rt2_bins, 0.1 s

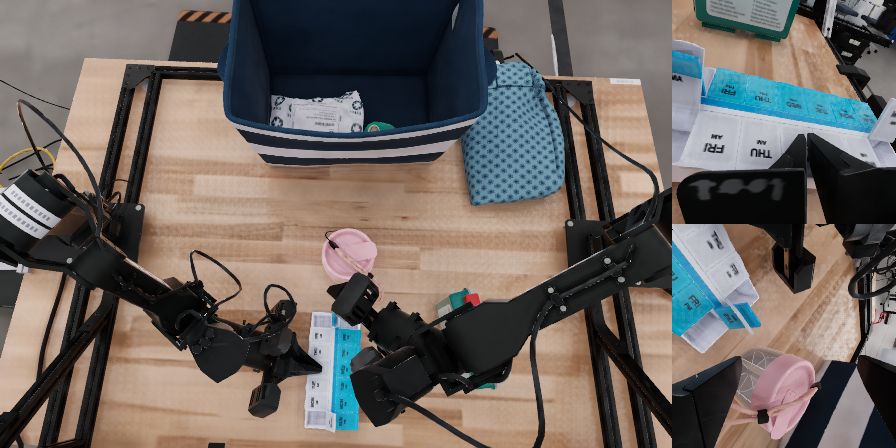R -129 8 130, 42 63 -66, 34 56 75, 79. L -223 60 44, -23 -88 -42, -93 7 36, 0. Camera -226 27 797, 32 1 -95, 4 -100 0

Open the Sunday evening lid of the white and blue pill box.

0 126 128 127 127 129 131 0 128 128 128 128 128 128 255
